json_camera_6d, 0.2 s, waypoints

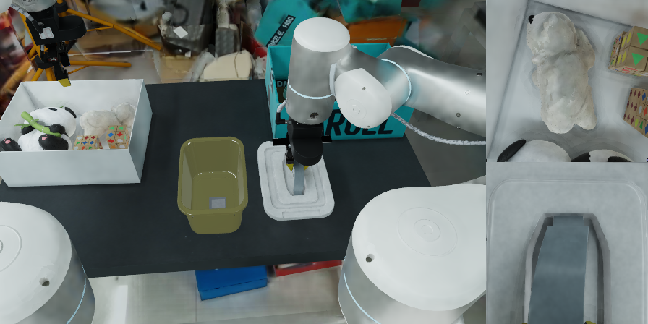R 137 8 962, 0 63 78, -100 6 -4, 25. L -464 -231 999, 0 64 77, 29 74 -61, 83. Camera 870, 0 -64 -77
{"right": {"position": [0.137, 0.008, 0.962], "rotation": [0.074, 0.778, -0.624, -0.997, 0.059, -0.045], "gripper": 0.025}, "left": {"position": [-0.464, -0.231, 0.999], "rotation": [0.956, -0.224, 0.187, 0.292, 0.735, -0.612], "gripper": 0.083}}

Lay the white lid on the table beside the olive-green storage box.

{"right": {"position": [0.144, 0.048, 1.002], "rotation": [0.068, 0.765, -0.640, -0.998, 0.055, -0.041], "gripper": 0.000}, "left": {"position": [-0.464, -0.231, 0.999], "rotation": [0.956, -0.224, 0.187, 0.292, 0.735, -0.612], "gripper": 0.084}}
